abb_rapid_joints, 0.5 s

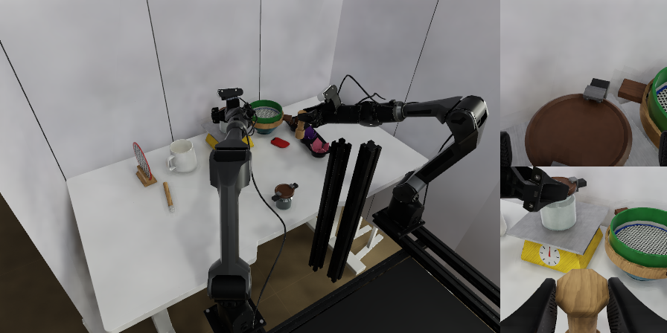R joints 15 70 -38 -47 -12 42, 356 -176 214, 85 41 -33, 43 -90 -1, 29. L joints -34 125 -106 52 16 -55, 560 -10 171, 85 -32 -42, -36 -93 0, 87. Camera -393 497 848, 64 -40 -66, -53 -85 0
T_ROB_R: MoveAbsJ [15.0,70.0,-37.6,-46.5,-12.1,42.3], vmax, fine, tool0;
T_ROB_R: g_MoveTo 28.7;
T_ROB_L: MoveAbsJ [-33.9,125.0,-106.5,52.4,16.4,-55.0], vmax, fine, tool0;
T_ROB_L: g_MoveTo 87.0;

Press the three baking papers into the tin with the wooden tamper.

T_ROB_R: MoveAbsJ [25.1,80.8,-34.7,-23.8,-23.4,18.0], vmax, fine, tool0;
T_ROB_R: g_MoveTo 0.0;
T_ROB_L: g_MoveTo 87.2;
